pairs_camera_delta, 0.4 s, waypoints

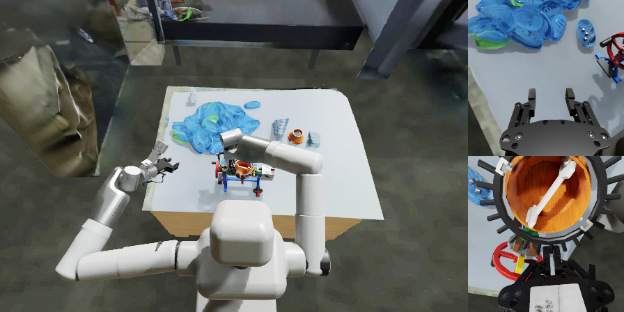R -18 67 1175, -1 53 85, 37 79 -49, 4. L -287 31 1154, 40 -23 89, 85 45 -27, 40. Camera 1243, 1 -51 -86

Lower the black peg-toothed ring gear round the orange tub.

R: position x=-2 y=+4 z=+7 rotation rx=-0.2 ry=-0.3 rz=+0.3 grip=-4 | L: position x=+0 y=+0 z=+0 rotation rx=+0.1 ry=+0.2 rz=+0.5 grip=-1
